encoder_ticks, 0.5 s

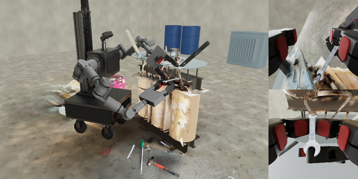R joints -28 61 -12 -43 -131 68 34, 687 -165 696, 49 79 36, -85 53 -1, 2. L joints -39 102 34 -53 57 -16 -145, 687 -211 794, 68 -66 -33, -54 -14 -83, 106. Camera 945 -1737 1199, -32 88 -34, 94 34 0
1727,2748,1915,1558,562,2826,2438,2,1610,3208,2440,1450,2700,1862,401,106

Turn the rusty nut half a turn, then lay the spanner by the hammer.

1727,2748,1915,1557,562,2826,2438,0,1610,3208,2446,1446,2703,1867,395,106
